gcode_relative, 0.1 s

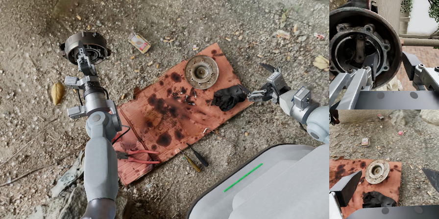R 308 -220 255, 82 10 -56, 12 -99 1, 101. L 709 183 262, 93 -31 -21, 20 -6 98, 40. Camera 281 149 1283, 9 -7 -99, -58 -81 0

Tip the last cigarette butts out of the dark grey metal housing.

T2 G91 G1 X7.7 Y1.5 Z9.0 A-0.4 B-1.8 C2.1 S0.0
